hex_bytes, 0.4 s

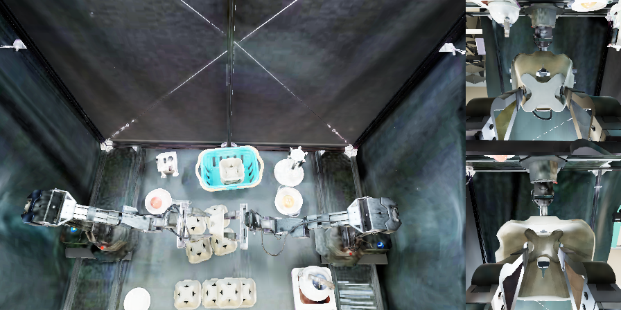R -32 1005 223, -100 2 2, -2 0 -100, 39. L -58 1007 224, 100 0 -2, 2 0 100, 54. Camera 1254, 2 90 44, 100 -2 0

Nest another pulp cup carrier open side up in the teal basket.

7FB70C6ED86C8D779300F8657616D88688BC7C2000
